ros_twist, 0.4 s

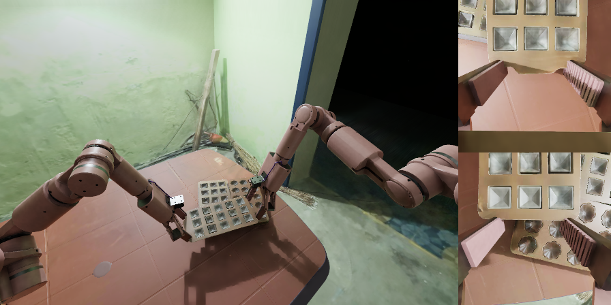R 513 -70 71, -14 37 -92, 94 33 -1, 69. L 445 127 69, 13 -40 -91, -95 -31 1, 70. Base. Camera 53 1 618, 81 0 -58, 0 -100 0

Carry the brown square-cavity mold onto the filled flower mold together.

right_twist: {linear: {x: 0.000, y: 0.000, z: 0.000}, angular: {x: 0.00, y: 0.00, z: 0.00}}
right_gripper: {position: 0.069}
left_twist: {linear: {x: 0.000, y: 0.000, z: 0.000}, angular: {x: 0.00, y: 0.00, z: 0.00}}
left_gripper: {position: 0.069}
cmd_vel: {linear: {x: 0.021, y: -0.014}, angular: {z: -0.102}}
